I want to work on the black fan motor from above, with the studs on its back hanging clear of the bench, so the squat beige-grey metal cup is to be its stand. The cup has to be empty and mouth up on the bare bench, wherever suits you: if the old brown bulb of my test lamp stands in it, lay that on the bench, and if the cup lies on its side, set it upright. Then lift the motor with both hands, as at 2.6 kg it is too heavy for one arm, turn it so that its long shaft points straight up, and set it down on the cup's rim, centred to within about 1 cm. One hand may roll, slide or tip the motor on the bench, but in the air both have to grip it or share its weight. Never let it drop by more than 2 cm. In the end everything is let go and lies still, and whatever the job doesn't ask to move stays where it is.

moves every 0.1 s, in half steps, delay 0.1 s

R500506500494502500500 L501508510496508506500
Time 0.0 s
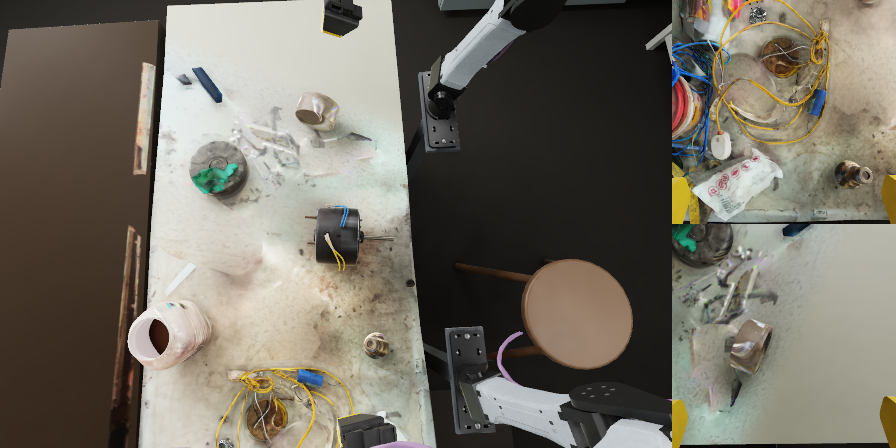C577 R490637377453588498495499600093 L499638199454589498492498600093

R500514500488506497500 L505514520493516512500
R498522496480508497500 L508520535487528519495
R497524492474510498500 L509512545482538531495
R493526488468510500493 L507506549480542539494
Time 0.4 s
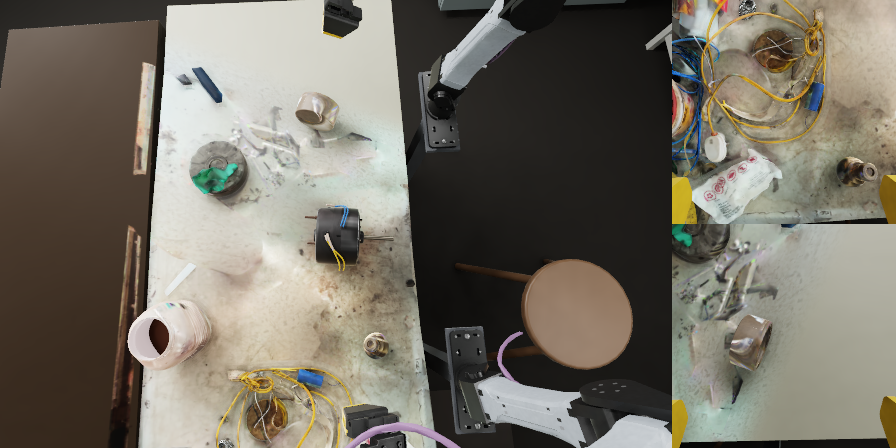C577 R491640378456590497498502600093 L500643202453588500500500600090

R491524483464512502493 L501506548479544541500
R491522483462512504493 L495506548479546541495
R491522481460512504500 L491508550479548541500
R491520481460514506495 L491508552479548541495
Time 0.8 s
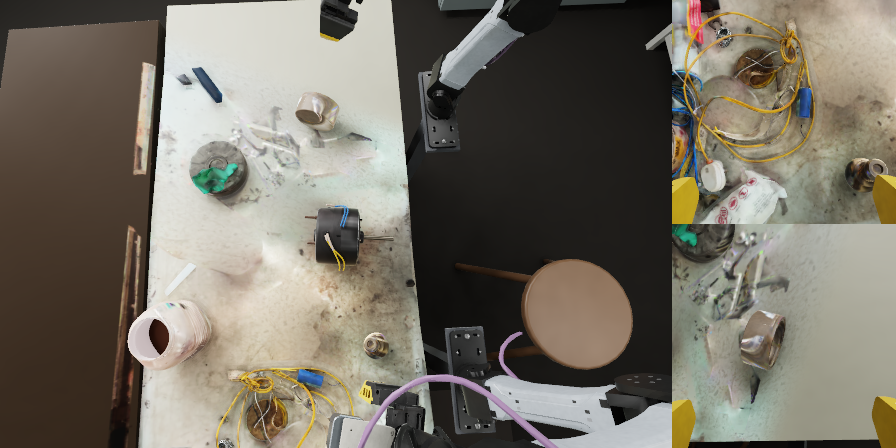C577 R491646378458590488505516599085 L504649209441581503520511597084

R491518479460514506500 L493506556481548543500
R491518479460512506495 L493502556481548543495
R491514479460512506500 L493502556481548543500
R491514479460512506495 L493502556481548543495
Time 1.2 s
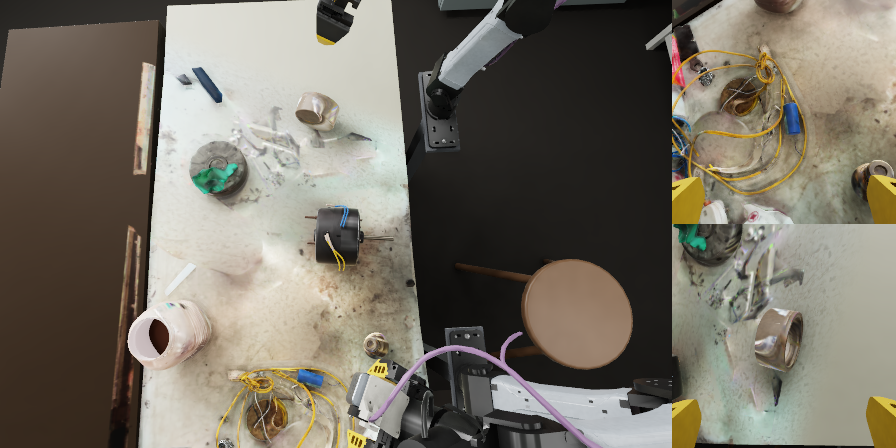C577 R491653378459588476514532594079 L505655217432572510539524589078

R491514479458514505500 L494502558481548543500
R491516479458514505495 L496502558483548543495
R491516479458514505500 L496500558483548543500
R489514479458512505495 L498500558483548543495
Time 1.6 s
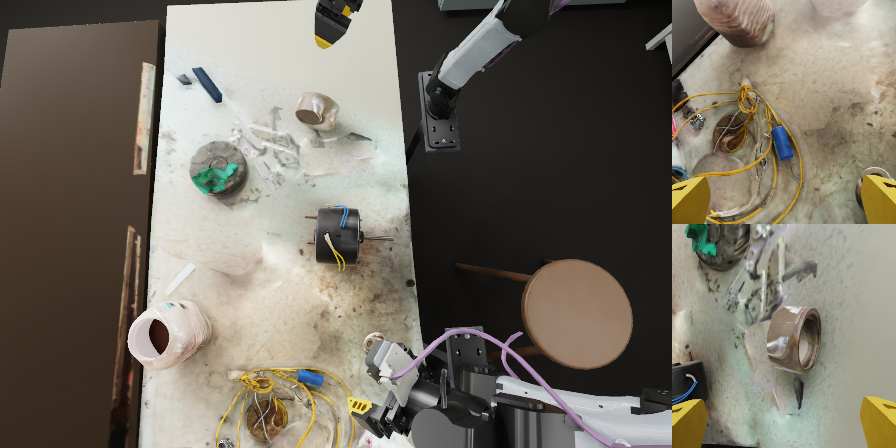C577 R491658377458584466522546586073 L507661225425563521554539575072

R489514479458512505500 L500500560483548543500
R489514481458514503495 L500500560483548543495
R489518481458514503500 L500500560483548543500
R489518483456514501495 L502498560483548545495
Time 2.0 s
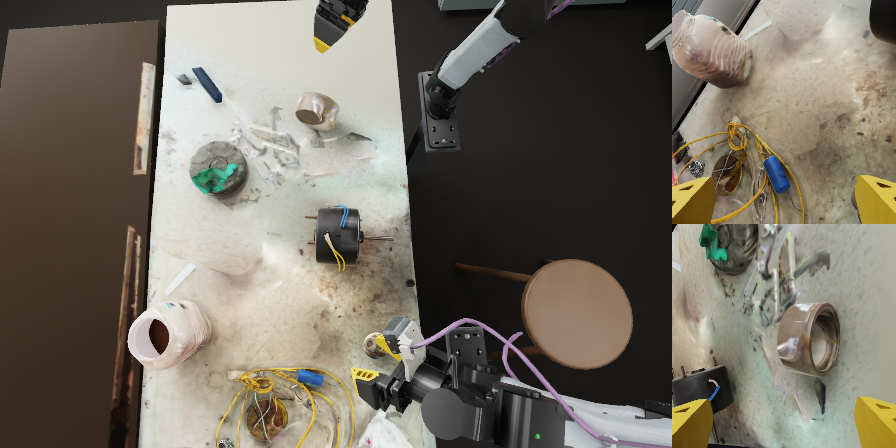C577 R491663376455578456529559576067 L508667233423555533562554557066

R489520483456514501500 L504498562485548545500
R489518483456514501495 L504498562485550545495
R489518483456514501500 L506496562485550545500
R489516485456514503495 L506494562485550545495
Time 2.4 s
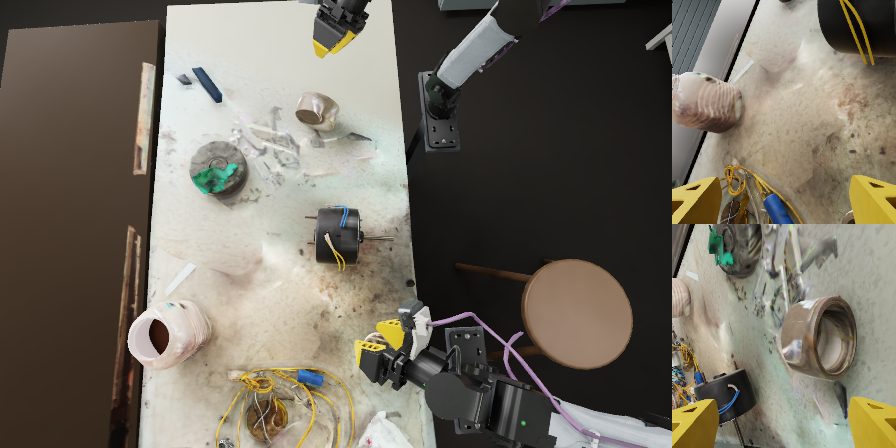C577 R490669376453571448536569563061 L510673241425547546564567536060

R489516485456514503500 L508494565487550545500
R489516485456514503495 L510496563487550545495
R489514485454514503500 L510498563487550545500
R489514487454514501495 L510502563485550543500
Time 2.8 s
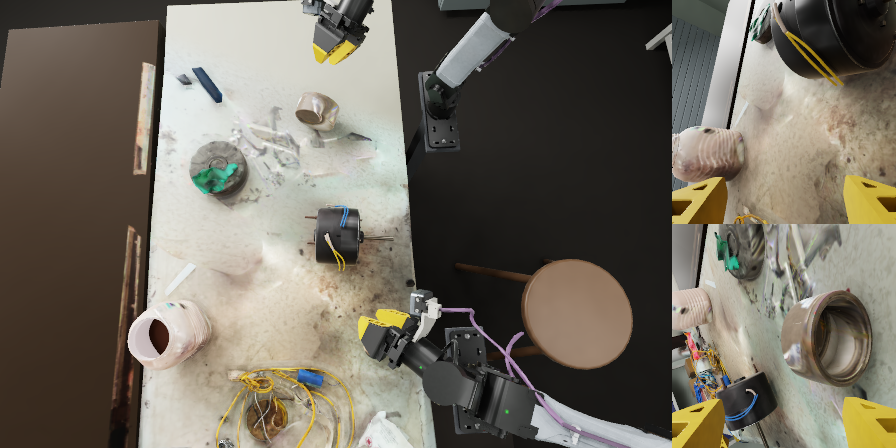C577 R490674375450563441542578548055 L512677249430541559559579515054

R489514487454514501500 L512504565485550543500
R489512487454514503495 L512502565487550543494
R491512487454514503500 L512500565489552545494
R491512489454516503495 L512498563489552545494
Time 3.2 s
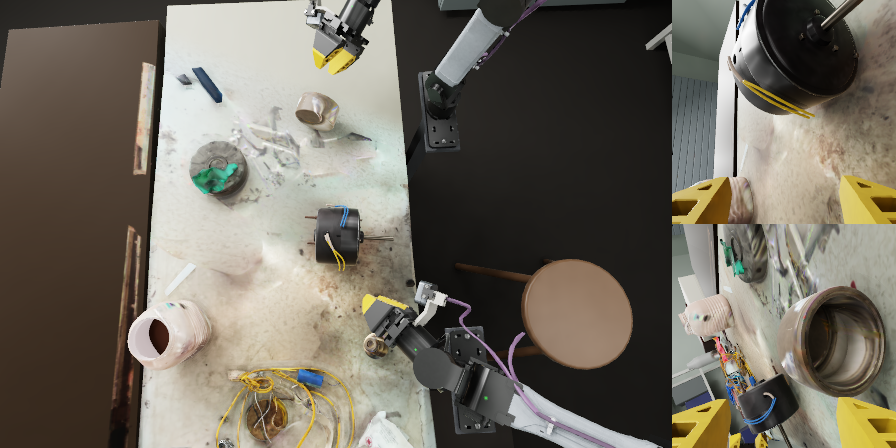C577 R490680374446554435546583531049 L514684257441539570550587494049

R491510491456516503500 L514496563491552548500
R491510491456516503500 L516494565491552548495
R488506493456514503500 L516494561493550548500
R490498493464510504500 L511484547498538540500
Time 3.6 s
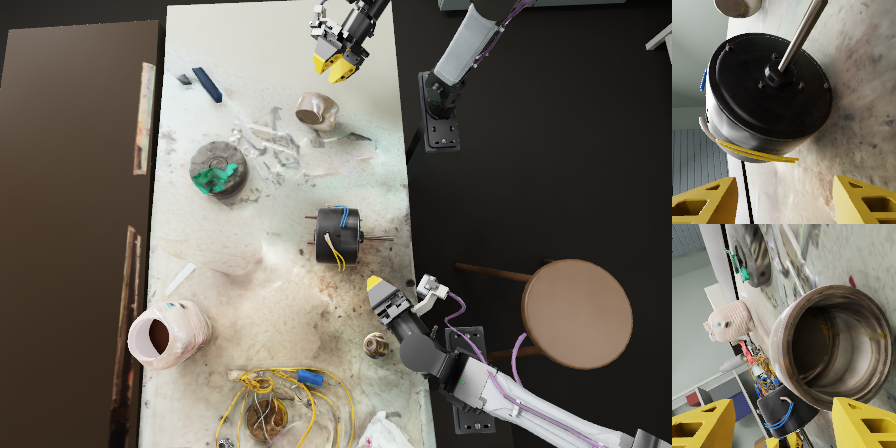C577 R489685374442544432550586513045 L516690265453540579535590475043

R490494493468508504495 L510482541500534536500
R492490494472508506495 L510480539502532534500
R494494494472506504500 L512490537498530528500
R496494494472506502500 L510488533499528524500
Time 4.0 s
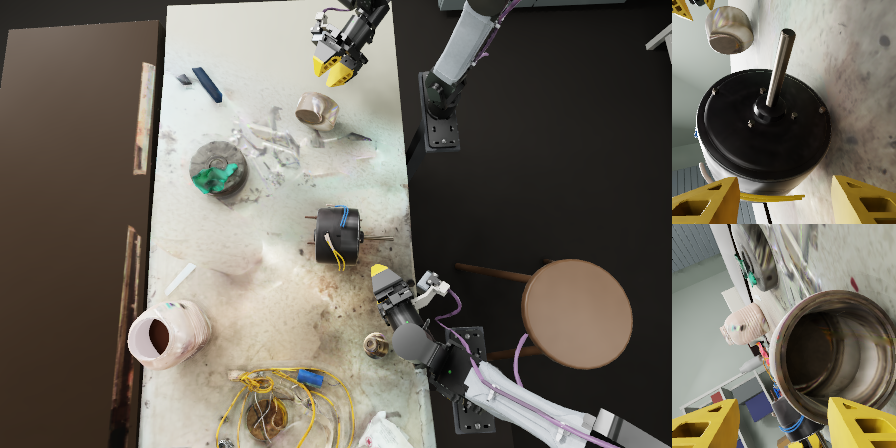C577 R488688374439538431550586503040 L517693270461539583520592466042

R496490494476504503500 L506478528503522522500
R500490492478504503500 L502478528503520520495
R500490492476504503500 L502478528505520518495
R500492492476504503500 L500480530503520518500
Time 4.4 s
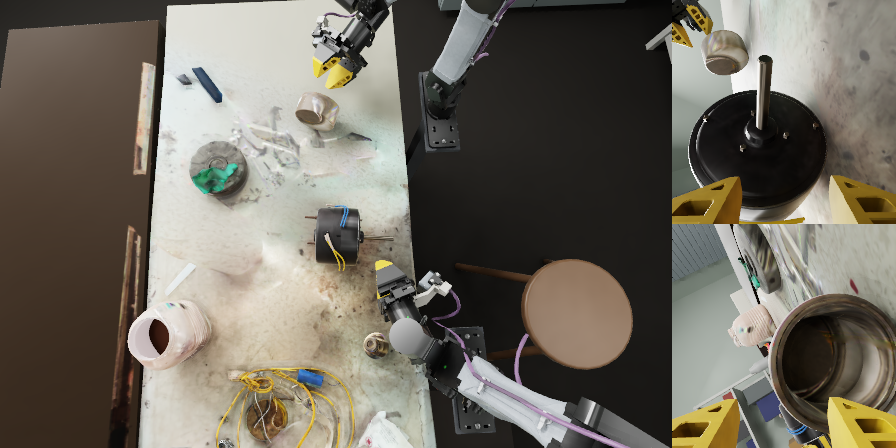C577 R488689374437535431551586497040 L519695272466540585511592462039

R500494494474504502500 L498478532503520518500
R500492494478502503500 L496474530505518518500
R500488494480502503500 L497472524507514514500
R500484492484500503500 L497472520507510510500
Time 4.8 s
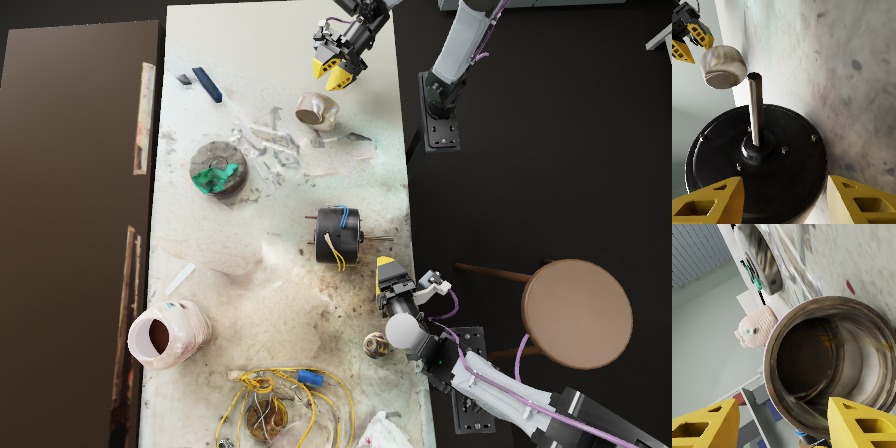C577 R488690374436532431551586492040 L519696274470541586505591459038

R502484492484500503500 L497472518507508508500
R502484492484498503500 L497472518507508508500
R503484490484498503500 L495472516507508508500
R502486492486500503500 L495476514506506506500
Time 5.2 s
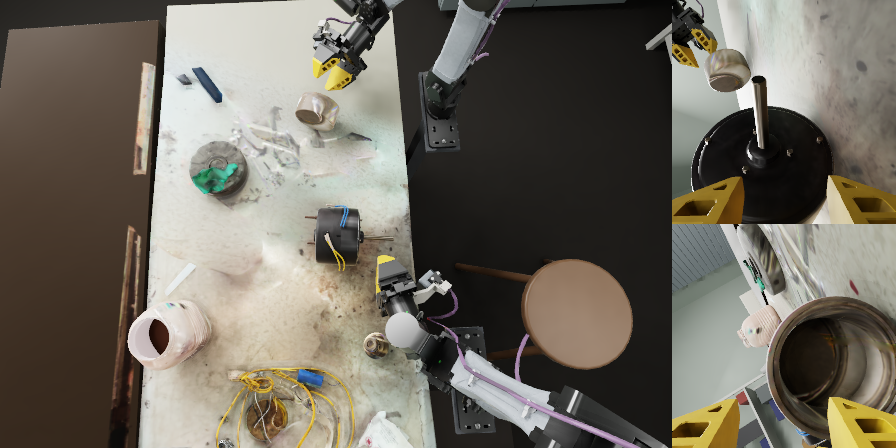C577 R487690374435530430550586491040 L519695275470539587503592460038

R502488494490500501500 L498486508504504504500
R502494496494500502500 L500494504
R502496498
hold
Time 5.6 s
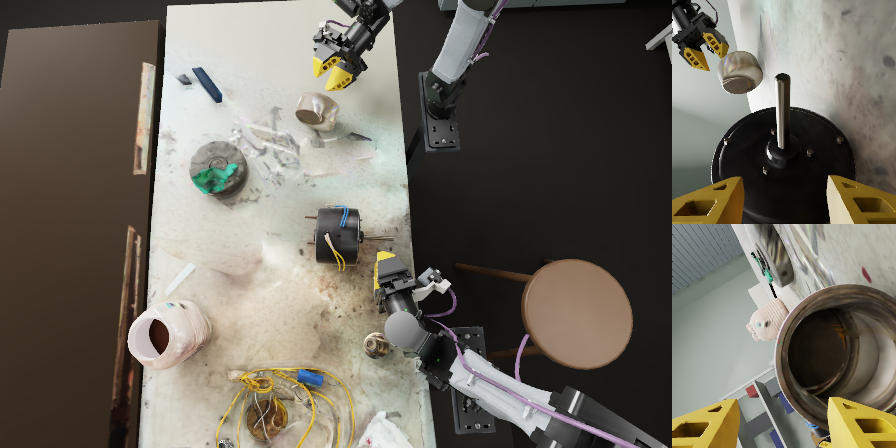C577 R488688373435526429549586486040 L519693277472536589499592462038

hold
hold
R487508489 L493508518
R473512476 L486516537
R458516467502504500500 L477524555
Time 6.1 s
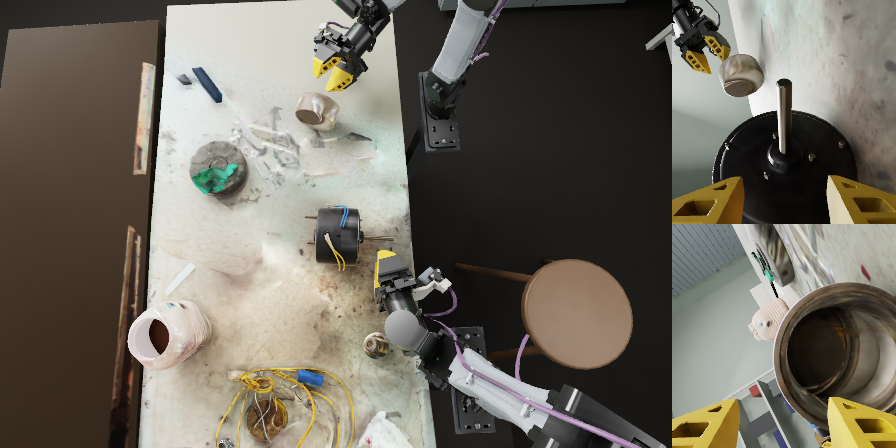C577 R488690372435525428551585484040 L519693278474537589499592462038

R446510467506504504500 L465520554504492502500
R447502489512508507500 L464506538506488502500
R446496501513510509500 L464498528506486504500
R450500503514510507500 L468496524506488502500
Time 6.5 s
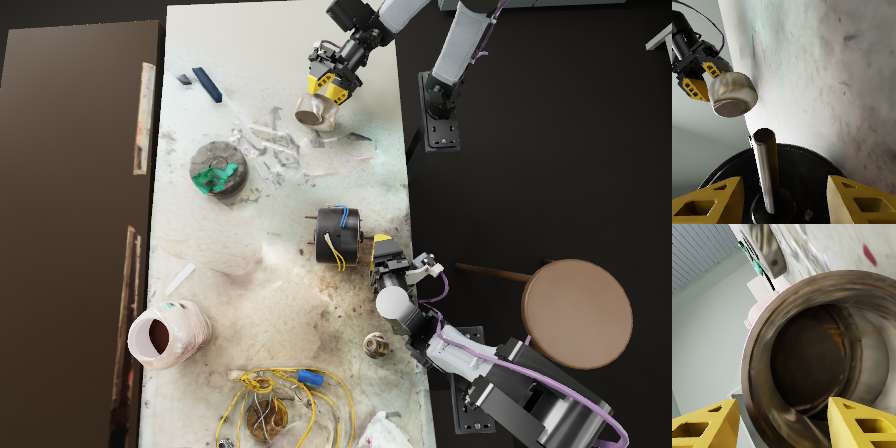C577 R484692365437524426552583482040 L518698287477538590498592461038

R464506500512508505500 L475502516502488500500
R472508504510508503500 L482508505500488498500
R479506509510508503500 L486506495500488496500
R481508509510508503500 L486508493498488496500
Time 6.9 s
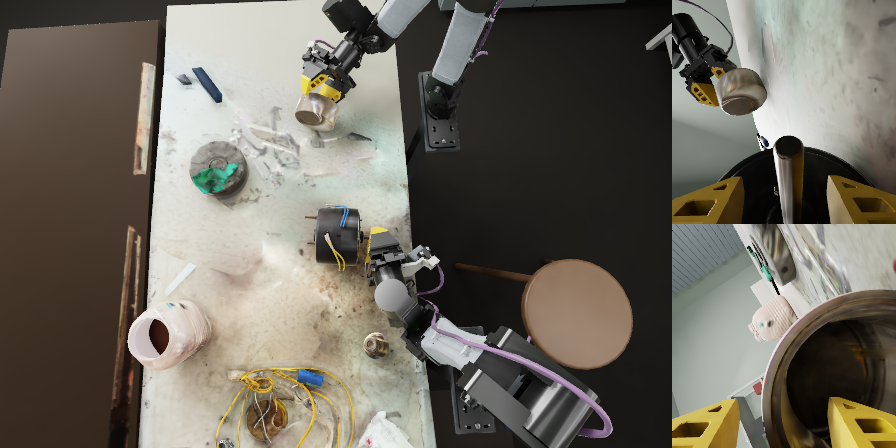C577 R481691364436523427551584482040 L516697290476535591495593463038

R484508507510506501500 L488510493498488494500
R486510505510506501500 L489510491498488494500
R488508505510506501484 L490510493498492496486
R490504505508504502484 L494508494498494496486
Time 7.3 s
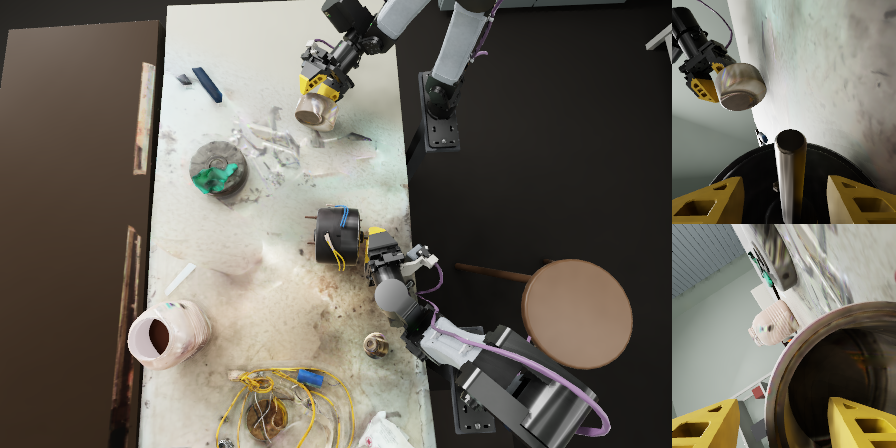C577 R480692364434525429550585483036 L515697290474535590497593463034

R494502504504502500492 L498506496498496498493
L500502496
L502502496
L504502498
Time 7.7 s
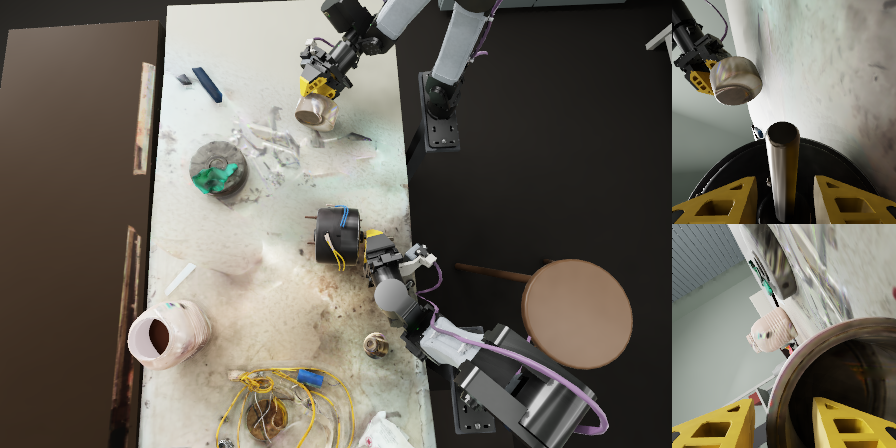C577 R479693365433526431550585484025 L514698290472536589499593463024

R500498500500500500476 L504502498500502500476
R500498500500500500476 L504502498500502500475
R502500500500500500490 L504502498500502500492
R502500498498498500490 L502502498500500500493
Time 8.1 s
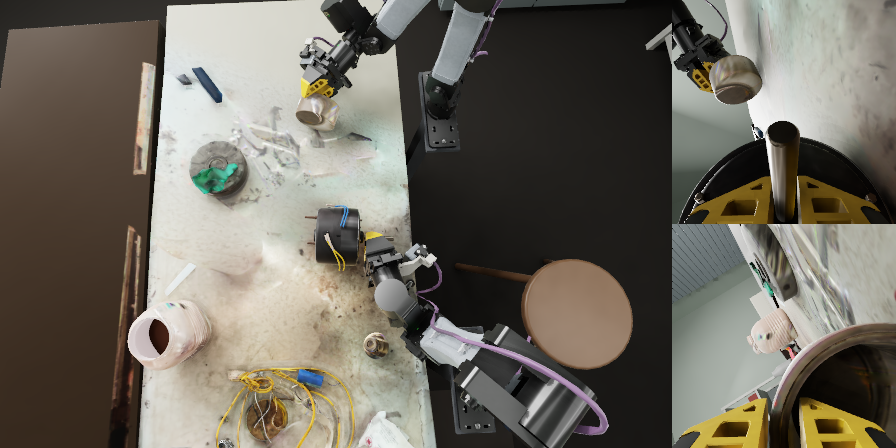C577 R479692365433526431549586485011 L514698290472535589499593463008

R502500498498498500490 L502502498500500500493
R502490498 L502502498
R502480498 L502502498
R502474498 L502502498
R502474498 L502502498
R498468500 L502502498
